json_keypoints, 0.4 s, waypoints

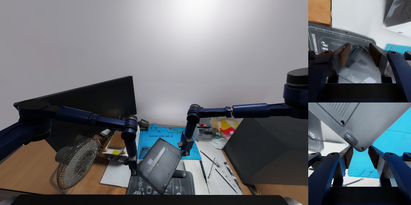R 394 -212 43, 1 -2 -100, 99 13 1, 35. L 284 106 45, -1 1 -100, 99 11 -1, 43. Base. Camera 17 -2 730, 82 0 -57, 0 -100 1
{"right": {"points": [392.6, -210.0, 163.1, 366.5, -216.0, 43.0, 421.0, -209.0, 43.3]}, "left": {"points": [285.3, 105.0, 164.7, 315.6, 110.0, 44.5, 253.0, 102.8, 45.0]}, "base": [0.0, 0.0, 0.000]}

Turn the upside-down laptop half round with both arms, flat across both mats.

{"right": {"points": [343.4, -221.8, 163.2, 322.5, -218.3, 43.1, 365.0, -230.3, 43.5]}, "left": {"points": [368.7, 110.0, 164.1, 394.2, 105.2, 44.1, 344.2, 119.6, 44.2]}}
